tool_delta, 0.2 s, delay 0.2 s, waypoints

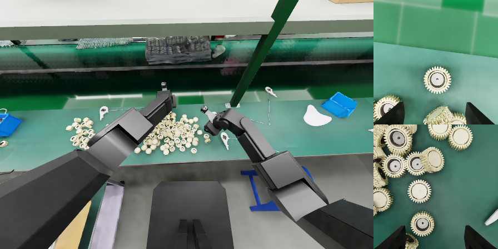R 117 554 302, -31 91 28, 64 -2 77, 49. L -116 576 465, -7 90 43, 98 0 17, 50. Base. Camera 645, 0 87 50, 100 0 0

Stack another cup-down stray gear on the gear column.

R509490508500501499501 L500500500500500501499 B500500500
